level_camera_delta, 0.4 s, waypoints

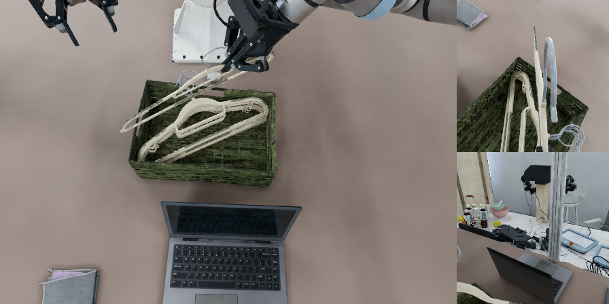R -217 398 410, 47 47 -75, -85 1 -52, 67. L 21 494 432, -56 83 -6, -49 -27 83, 5. Camera 824, 5 91 42, 100 -5 0

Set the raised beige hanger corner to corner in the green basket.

R381499486500500501520 L505552504477507478495
